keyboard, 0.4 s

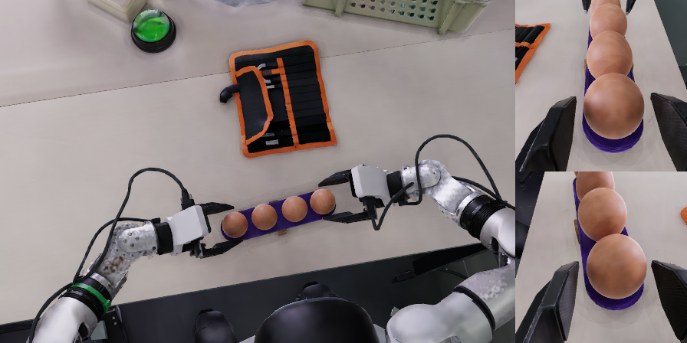R 118 874 203, -89 44 -9, -9 2 100, 55. L -43 870 161, 90 36 24, 27 -1 -96, 54. Camera 933, 0 96 28, 100 0 0

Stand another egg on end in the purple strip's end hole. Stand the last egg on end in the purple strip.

R> d38 r49 w11 e9 L> a38 r49 s10 q9
